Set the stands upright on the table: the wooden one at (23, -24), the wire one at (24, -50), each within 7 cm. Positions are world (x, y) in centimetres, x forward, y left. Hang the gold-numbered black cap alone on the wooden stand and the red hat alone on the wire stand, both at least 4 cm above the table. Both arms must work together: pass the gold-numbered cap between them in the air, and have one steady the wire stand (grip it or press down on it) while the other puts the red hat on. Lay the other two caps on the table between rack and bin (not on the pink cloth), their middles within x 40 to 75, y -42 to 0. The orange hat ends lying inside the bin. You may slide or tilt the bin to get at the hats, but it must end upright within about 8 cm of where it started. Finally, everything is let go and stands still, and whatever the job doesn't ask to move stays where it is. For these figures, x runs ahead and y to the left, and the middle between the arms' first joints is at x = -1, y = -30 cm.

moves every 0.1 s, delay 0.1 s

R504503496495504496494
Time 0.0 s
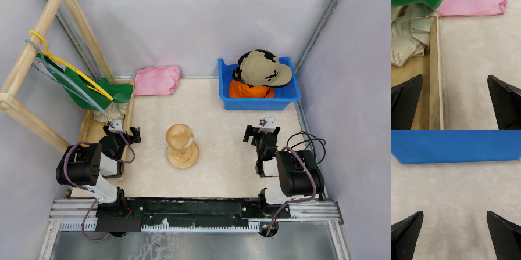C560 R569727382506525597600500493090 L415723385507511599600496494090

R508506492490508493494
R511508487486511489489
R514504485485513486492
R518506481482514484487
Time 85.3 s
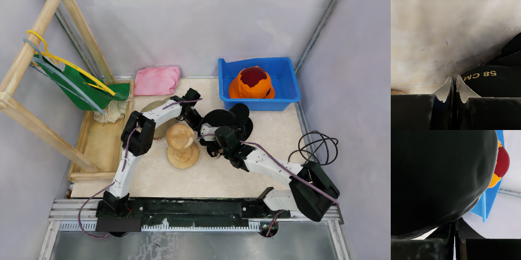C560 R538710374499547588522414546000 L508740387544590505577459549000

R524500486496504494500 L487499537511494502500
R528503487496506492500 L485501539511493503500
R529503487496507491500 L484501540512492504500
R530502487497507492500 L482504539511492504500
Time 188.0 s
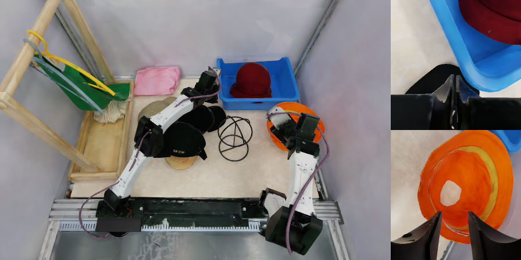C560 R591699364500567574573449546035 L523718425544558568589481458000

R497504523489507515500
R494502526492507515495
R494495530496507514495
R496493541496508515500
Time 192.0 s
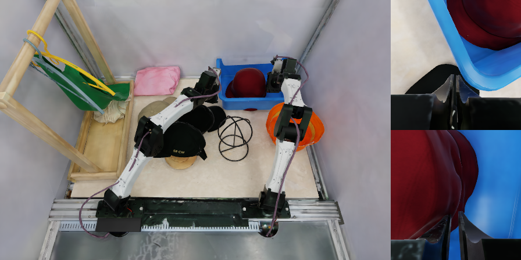C560 R591727443484576563599514508010 L523718425544558568589481458000

R511505512504504496500
R512505512504504496500
R513506511504504496500
R514506511503504496500
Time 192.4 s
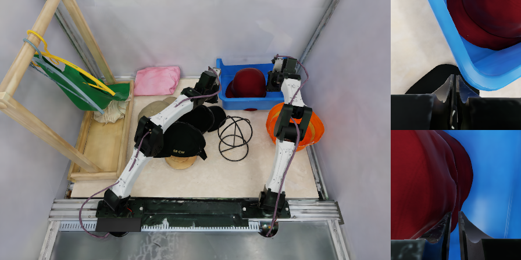C560 R592727445487575565599511507010 L523718425544558568589481458000

R512506510503504496500
R509507509502503497500
R508507507502503497500
R507507506502502498500
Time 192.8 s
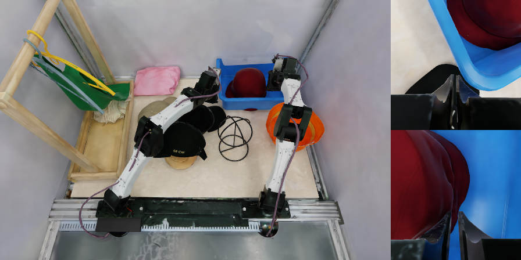C560 R593727446489574566599510506010 L523718425544558568589481458000

R507506506502502498500
R506507506
R506507504
R504507502
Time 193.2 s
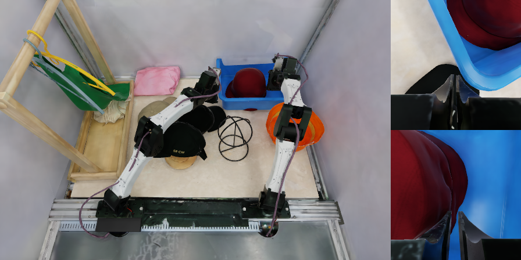C560 R594727447490573568599509505010 L523718425544558568589481458000

R503504501
R502501500
hold
hold
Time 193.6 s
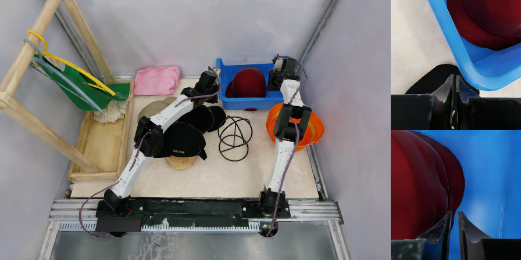C560 R595728448492573568600508504010 L523718425544558568589481458000

R499501498
R499501498
R499501498
R499501498
R499501498
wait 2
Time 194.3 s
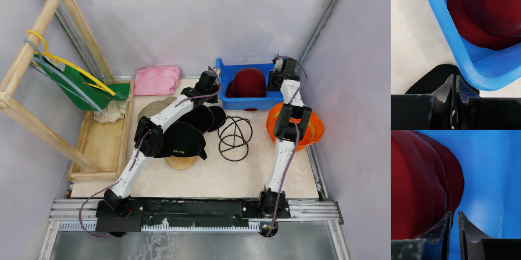C560 R595729448492573568600508504010 L523718425544558568589481458000

hold
R500498500
R500498500
R491501498502498499500
R482505497503495498500
R475501498503498499500
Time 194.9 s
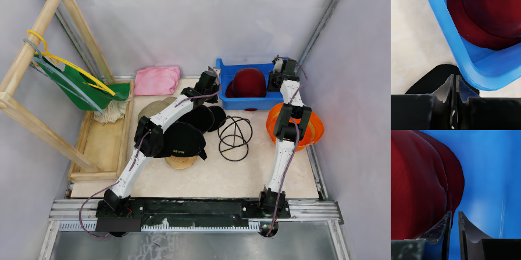C560 R595732447491574567600508504010 L523718425544558568589481458000

R472482506505501500500
R468469514506500500500
R466469516505498501500
R466467517505495502500
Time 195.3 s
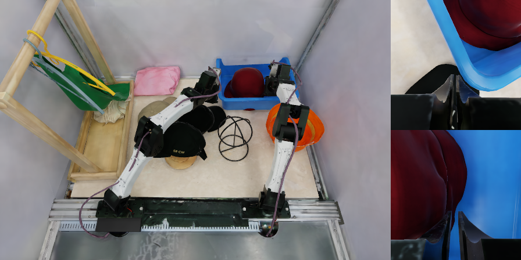C560 R591736445493575566600507502010 L523718425544558568589481458000

R468467517505493502500
R471474514503492503500
R472485510500492503500
R477496505498493503500
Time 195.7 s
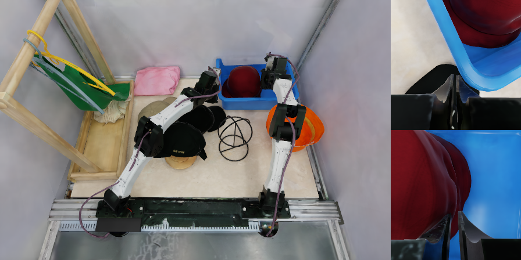C560 R585726451491571570600507506010 L523718425544558568589481458000

R479504501496494503500
R490511495496495503500
R499514494496496502500
R504520493496497502500
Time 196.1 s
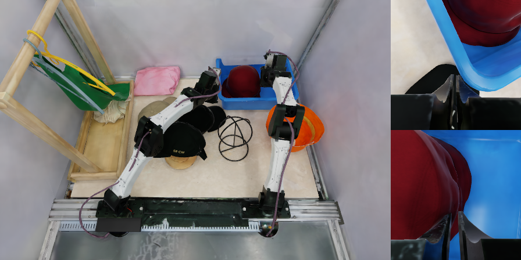C560 R584724452490571570599508507010 L523718425544558568589481458000

R507525492496498502500
R507526492496498502500
R501518498
R494508503
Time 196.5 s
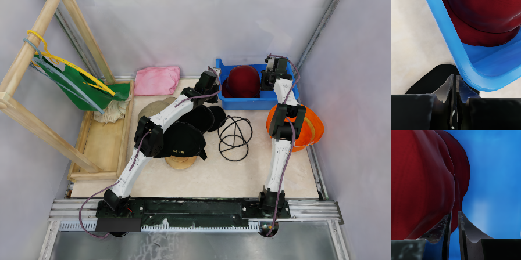C560 R586730449489574567599510505010 L523718425544558568589481458000

R488504506501497500500
R486504506501497500500
R483504506501497500500
R481504507501497500500
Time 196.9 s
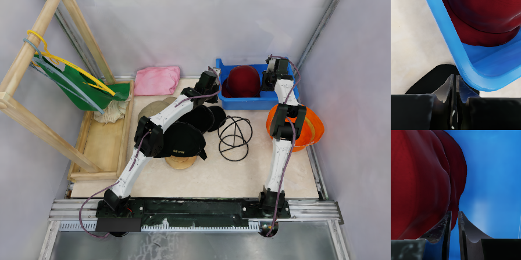C560 R587730449489574567599510505010 L523718425544558568589481458000

R481504507
R485504506
R488504505
R489504505
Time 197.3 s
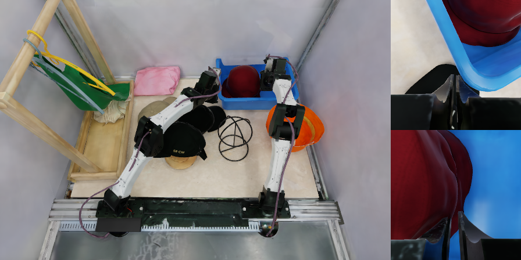C560 R584730450489574567599510506010 L523718425544558568589481458000

R489504505
R489504505
R489504505
R489504505
R489504505
R490503504
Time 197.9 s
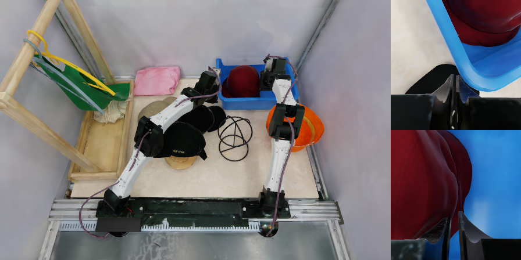C560 R584730450490574567599509506010 L523718425544558568589481458000

R490503503
R491503501
R491503500
R492503499
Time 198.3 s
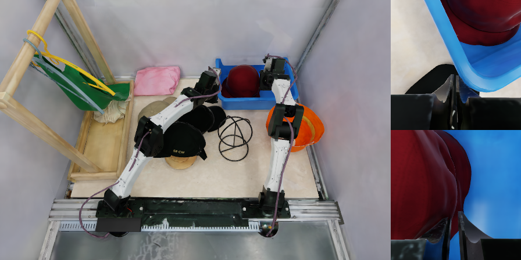C560 R584731451490573568600508506010 L523718425544558568589481458000

R492503499
R493503499
R494502499
R495503498
R495503498
R495503498
R495503498
R495503498
R495503498
R495503498
R495503498
R495502498
R495502498
R497497500499502506516
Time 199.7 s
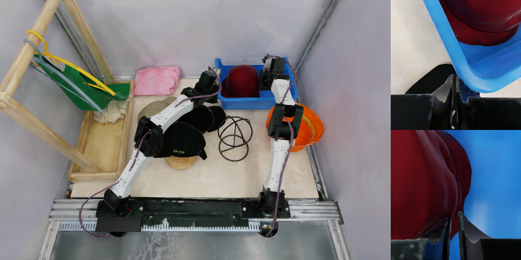C560 R583731451490573568599508506010 L523718425544558568589481459000

R498491502498505510516
R499485503498508514529
R499479504498509517519 L503498501
R498476502500512521530 L503497501
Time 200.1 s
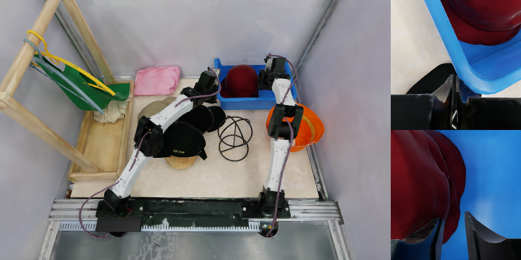C560 R585731452490574566599512500034 L522718425543560568590482460000

R494471502501513524518 L504497501
R492467501503514526529 L504497501
R488464502504514528518 L504497501
R484463501504514528517 L504497501
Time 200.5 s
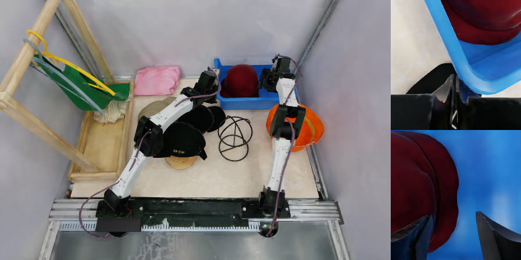C560 R589731451490576565595526484065 L521718425543560568590482460000

R476458503505513528506 L504497501
R473453504506512527508 L504497501
R470448505507512527506 L504497501
R468445505508511528509 L504497501
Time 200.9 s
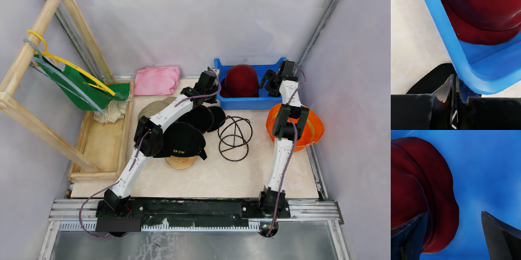C560 R590734449488576563584542466076 L521718425543560568590482460000

R465442506509511528506 L504497501
R464442508510509527505 L504497501
R463443509511507527500 L503497501
R463446510512505527500 L503497501
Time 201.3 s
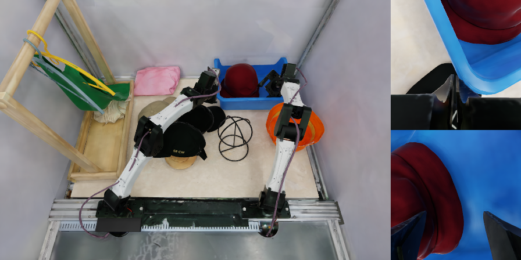C560 R589733447486575564569554451081 L521718425543560568590482460000

R463450508511505528500 L503497501
R463454507509505529500 L503497501
R463459504507505530500 L503497501
R464454505506502529500 L503497501
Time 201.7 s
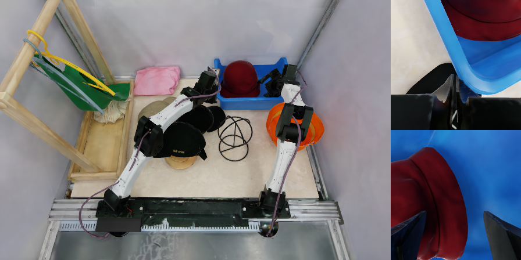C560 R586728449482568571555567450081 L521718425543560568590482460000

R465448505505499529500 L503497501
R468444504506500530494 L503497501
R472440503508501530494 L503497501
R484444502509505526485 L503497501
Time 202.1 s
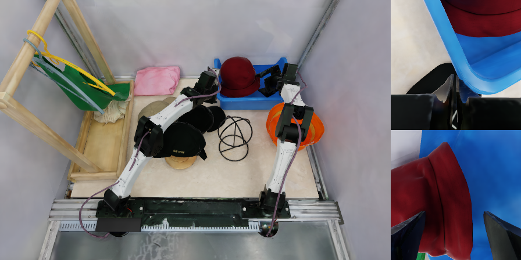C560 R579719453469557576535581454079 L521718425543560568590482460000

R495446500510508524490 L503497501
R505447500512511522480 L503497501
R512447501515512521486 L503497501
R518446503518514520476 L502497501
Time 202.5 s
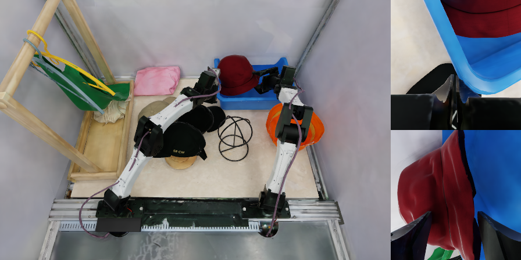C560 R573713453458543580510590457060 L522718425543560568590482459000

R522444504519515520485 L502498501
R523442505521515520473 L501498501
R524441505521516520481
R524444505518514514486
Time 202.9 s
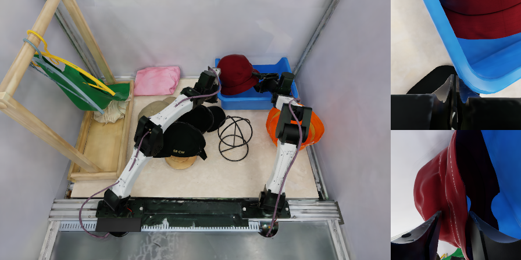C560 R572709453457524587486593467033 L523718425545558568589480458000

R524452504513512508495 L498501500
R525457506511510502500 L497502499
R527461506509510499500 L497502499
R529466505508511498500 L496503500
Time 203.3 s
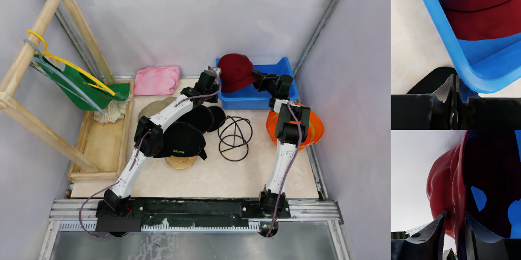C560 R570705453457513589474593474024 L523717425546557568588480458000

R531468505507511497500 L496503500
R530469505507511497500 L495503500
R527471504506510497500 L495504500
R524473504506509497500 L495504499498499502500
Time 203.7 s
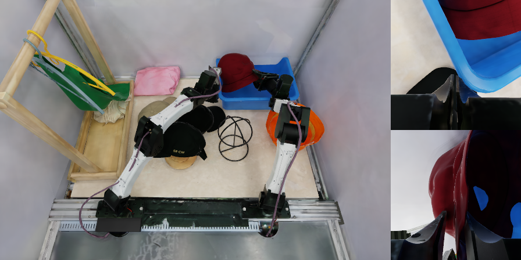C560 R571703453459512590474593476024 L524717425546557568588480457000

R518477503505506498500 L495505499498499502500
R509487502503503498500 L495505499498499502500
R502498502 L494506499498499502500
R497503502 L494506499498499502500
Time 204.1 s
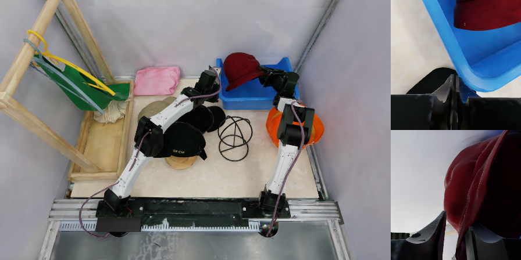C560 R577696454465508593474595482024 L524716425546557568588480457000

R497504501 L495506499498499502500
R496505501 L496506499
R497507500 L496506498
R498507500 L496506498
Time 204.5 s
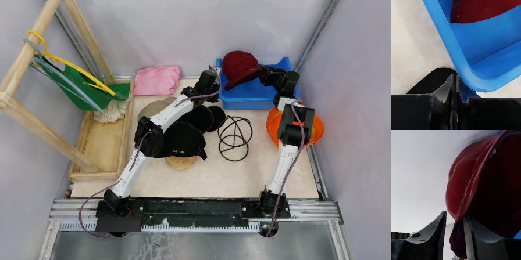C560 R578695454466507594474595483024 L524716426546556569588480458000

R499508500 L497508496497500502500
R499507500 L498509496497500502500
R499507500 L498507497
R499507500 L499506498
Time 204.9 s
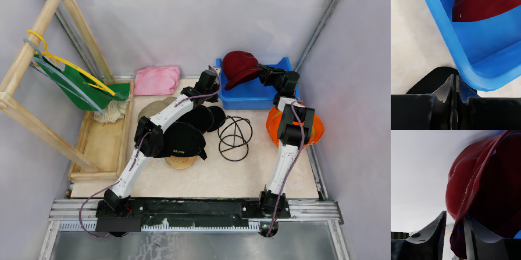C560 R578695454466507594475595484024 L523716425545558568589480458000

R499507500 L500503499
R500507500 L501501500
R499506500
R500506500 L500498501
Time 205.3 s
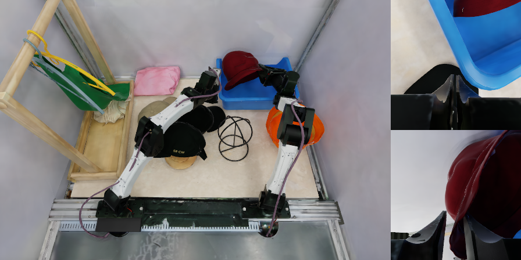C560 R578695454466507594475595483024 L523718425544559567589481459000

R499505500 L501497501
R500505500 L501497500
R500504500 L501497500
R500504500 L500498500
R499504500 L500498500
R499504500 L500498500
R500504500 L500498500
R500503500
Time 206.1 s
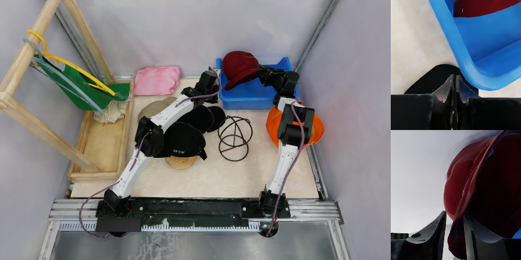C560 R578696454466508594475595483024 L523718425544559567589481459000

hold
hold
hold
hold
R499500501498507499500
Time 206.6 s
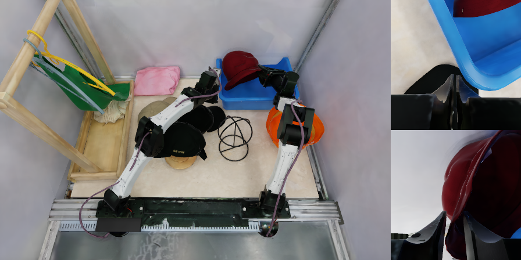C560 R578697454465508593475595482024 L523718425544559567589481459000

R498500503496515498500
R497501504494521497500 L500497500
R494497503494525496500 L501496500
R494492502496519496483 L501495500
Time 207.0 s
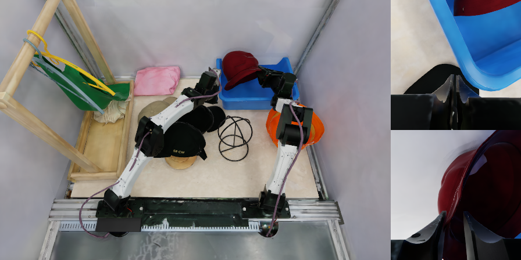C560 R578699455476512596473595482025 L523719425544559567589481459000

R496493500497513497483 L501496500
R501498498497508498488 L500495501
R502506497495506499500 L500496501
R502505497496505499500 L500496501
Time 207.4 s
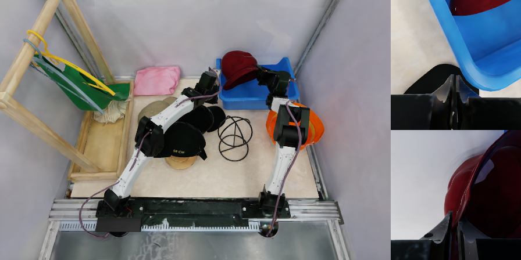C560 R576696456485512598474595485007 L523719425544559567589481459000

R501505497496505499500 L501496500
R500504497496504499493 L501496500
R499503497497502499493 L501496500
R498503498498501499495 L500496501
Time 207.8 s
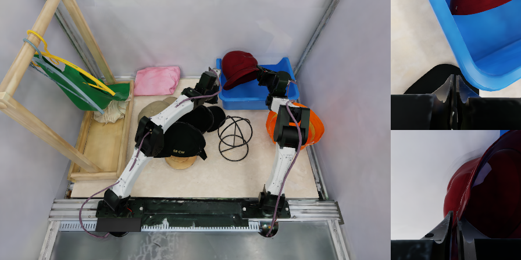C560 R577696456489515598473595483005 L523719425544559567589481459000

R501503501 L500496501
R504504502 L500496501
R504504502 L501496500
R504504502 L501496500
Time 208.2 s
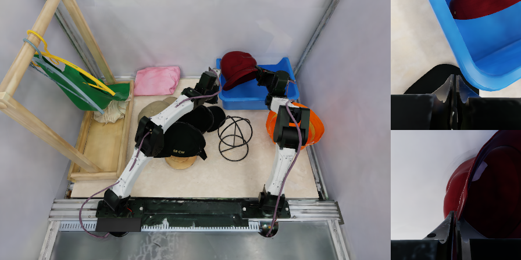C560 R575696455488516598473595482003 L523719425544559567589481459000

R504504502 L500497500
R504504502
R504504502
R504504501
R505494501
R506485501
R508472501
R510460500
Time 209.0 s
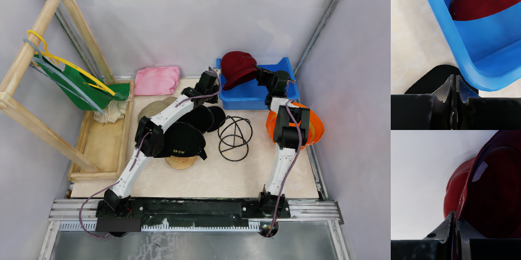C560 R575696455489516598473595481002 L523718425544559567589480458000

R512443499
R513427496503500498498
R511428495506499498498
R513414493508499500499
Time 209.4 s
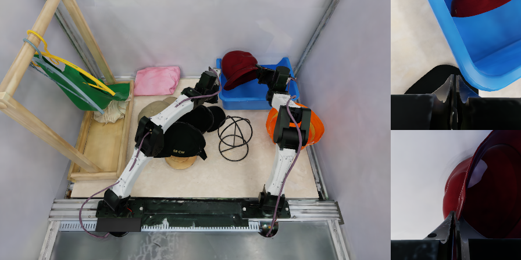C560 R576694456490524597475593474002 L523718425544559568589480458000

R510419493510498502499
R504424493511496504499
R501413491513495504499
R498419491513494504499 L500502500
